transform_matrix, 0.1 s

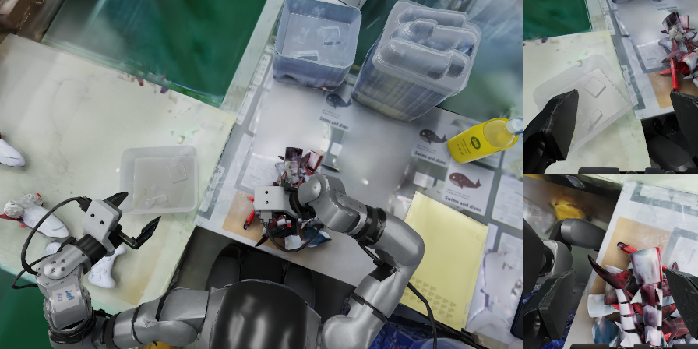R 202 20 157, -29 49 -82, 96 20 -21, 80. L 161 276 231, 75 -33 -58, -38 -92 4, 80. Camera 149 39 858, 20 2 -98, 19 -98 2
right matrix: -0.065 0.956 -0.286 0.202 0.849 0.204 0.488 0.020 0.525 -0.211 -0.824 0.157; gripper: 0.080
left matrix: 0.546 -0.383 0.745 0.161 -0.191 -0.923 -0.334 0.276 0.816 0.040 -0.577 0.231; gripper: 0.080

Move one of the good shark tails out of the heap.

right matrix: -0.163 0.961 -0.221 0.210 0.917 0.230 0.324 0.011 0.363 -0.150 -0.920 0.149
